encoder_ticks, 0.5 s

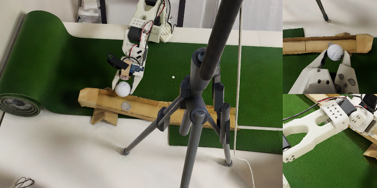R joints 14 11 -7 55 -77, 286 -74 95, 53 -10 -84, -6 -99 8, 42. Camera 698 13 752, -52 -5 -85, -10 100 0
2208,2169,1964,2674,1176,42

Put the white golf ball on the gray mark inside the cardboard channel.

2208,2286,1911,2611,1170,0
